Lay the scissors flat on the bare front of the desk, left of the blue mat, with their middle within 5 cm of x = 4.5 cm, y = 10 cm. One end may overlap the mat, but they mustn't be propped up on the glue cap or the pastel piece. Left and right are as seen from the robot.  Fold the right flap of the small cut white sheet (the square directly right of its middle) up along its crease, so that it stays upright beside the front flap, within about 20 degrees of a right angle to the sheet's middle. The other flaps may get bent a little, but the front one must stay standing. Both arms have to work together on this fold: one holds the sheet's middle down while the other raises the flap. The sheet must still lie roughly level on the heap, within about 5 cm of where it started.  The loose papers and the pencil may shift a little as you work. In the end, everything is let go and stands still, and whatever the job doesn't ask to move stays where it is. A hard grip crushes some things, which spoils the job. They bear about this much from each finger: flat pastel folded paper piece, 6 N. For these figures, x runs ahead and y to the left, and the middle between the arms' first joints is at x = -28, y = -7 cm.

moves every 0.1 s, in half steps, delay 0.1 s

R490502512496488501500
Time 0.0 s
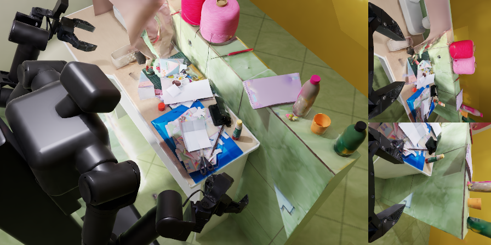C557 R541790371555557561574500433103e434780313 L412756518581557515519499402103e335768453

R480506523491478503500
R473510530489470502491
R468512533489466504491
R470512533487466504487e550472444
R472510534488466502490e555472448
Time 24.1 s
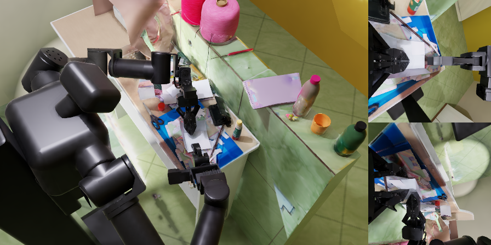C557 R506805416488560579491420560030e491743290 L503807434510577436401500485000e411761485

R498502502 L500508498
R498504502 L500506498
R497504504 L498506498
R497502504 L498506498
L500508498
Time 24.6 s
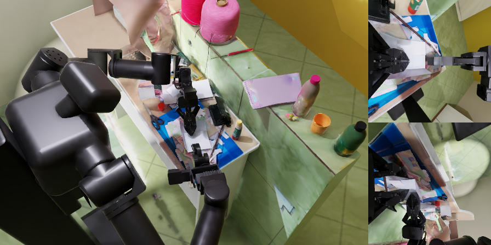C557 R506806416488560579491420560030e491743290 L503808434510577436401500485000e411761485

R498502502 L500508498
L500508498
R498502502 L498506498
R500502502 L498506500
L500508500
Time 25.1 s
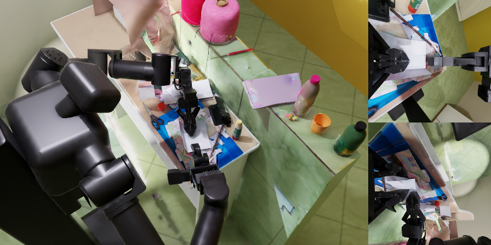C557 R505806416488560579491420560030e491744290 L503809434510577436401500485000e411761485

R500502500 L500508500
L500506500
L498506500
L498506500
L498504500
L498504500
L498504500
L498504500
L498504500
L498504500
L498504500
L498504500
L498504500
L498504500
R499506504 L498504500
R497514508500498500500 L498504500
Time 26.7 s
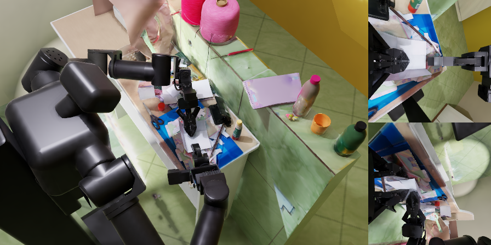C557 R506807416488560579491420559030e491744290 L503810434510577436401500485000e411761485

R496512510 L498504500
R500506510 L498504500
R500504510 L498504500
R500504510 L498504500
R499494508 L498504500
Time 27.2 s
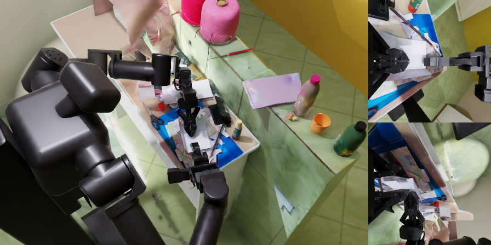C557 R505808419487560579490420559030e491747292 L503810434510577436401500485000e411761485

R499486506 L498504500
R499476508 L498504500
R500468512 L498504500
R501468518 L498504500
R503470521 L498504500
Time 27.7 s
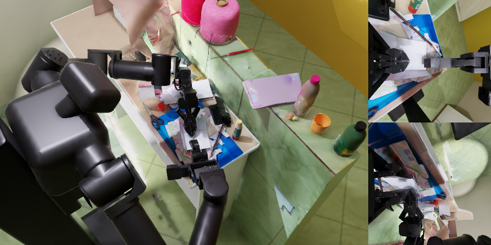C557 R504805420486561578491420560030e491747293 L503810434510577436401500485000e411761485

R500474524 L498504500
R500476526 L498504500
R500482526 L498504500
R498488522 L498504500
R499492518 L498504500
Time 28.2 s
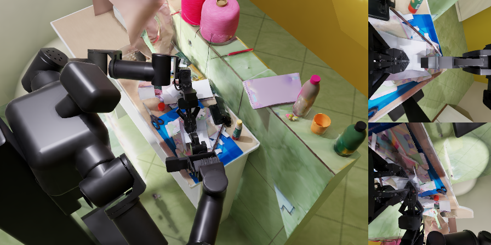C557 R503801426487560579490420560030e492750296 L503810434510577436401500485000e411761485

R500494510
R500494510 L498504500
R502496511
R500496514
R502498512
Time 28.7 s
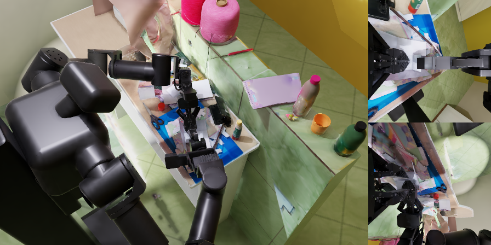C557 R503800429486560579490420559030e492752298 L503810434510577436401500485000e411761485

R502498511 L498504500
R503498507
R504498503
hold
hold
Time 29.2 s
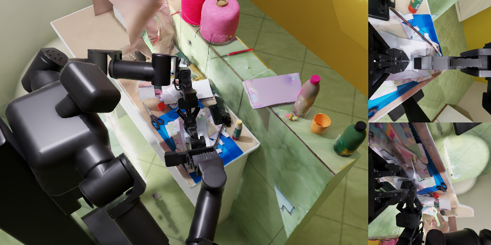C557 R503800430487560579490420559030e493753299 L503810434510577436401500485000e411761485

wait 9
R501496492 L498494500
R503490482 L498486502
R501484480 L497476504
R501482484 L501468508
R500482488 L502462511
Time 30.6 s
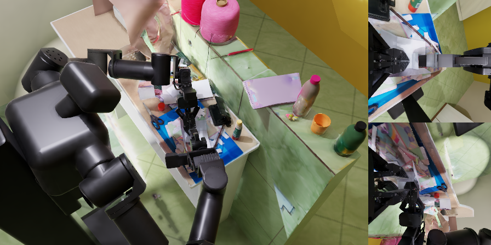C557 R504797427487560579490420560030e493750297 L502808434509577436401499485000e411761485

R502482486 L504460511
R500482486 L504460511
R500482488 L505462509
R500480490500500500515 L502464511501498496514
R502478488500500500515 L502462511500500498507
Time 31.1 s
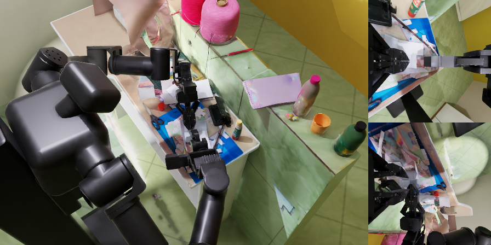C557 R504793424487560579490420560031e493745293 L502801435509577436401499484001e411759487

R502480488500500500512 L502462512500500498506
R502480488500500500505 L504460513
R500478490 L502460512e501474520
R500478490 L504460513e503472521
R500482490 L504468513
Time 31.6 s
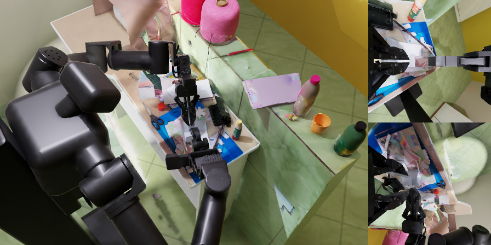C557 R504788421487561579491420560044e494740291 L502794437510576436401499484005e411756490

R502482490502500498521 L502468511500500498540
R501478492502500500521 L500466510500500498540
R500478490500500500516 L502462512500500498540
R499486494500500500506 L503470509500502498528e502476514
R498494498 L503482507500500498517e502480512
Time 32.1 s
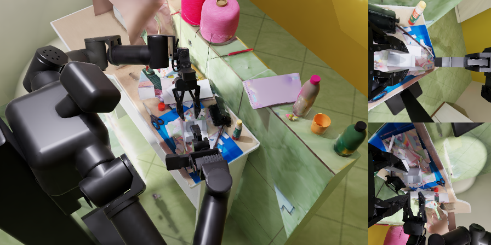C557 R505783419487560579490420559064e494735288 L501788439510576436401499484047e412752492

L503492507502500498509
L502492502
L502492500
L502492500
L500494500
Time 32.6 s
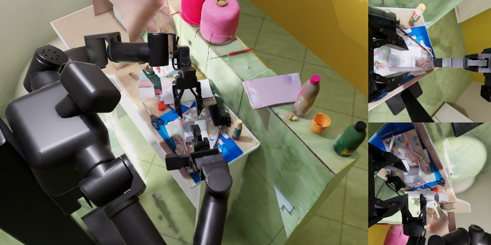C557 R505783419487560579491420559064e494734288 L502787440510577437401499484060e412750493

L500496500
hold
hold
hold
hold
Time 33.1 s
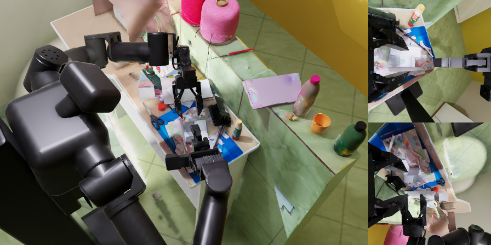C557 R504783419487560579491420559064e494734288 L502786440510577437401500484060e412750493

hold
hold
hold
hold
hold
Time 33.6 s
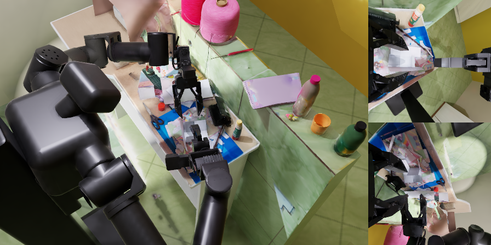C557 R504783419487560579491420559064e494734288 L502786440510577437401500484060e412750493

hold
hold
hold
hold
hold
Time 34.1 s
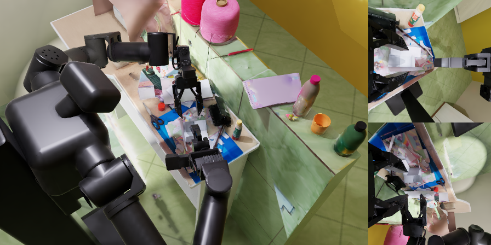C557 R504783419487560579491420559064e494734288 L502786440510577437401500484060e412750493

done
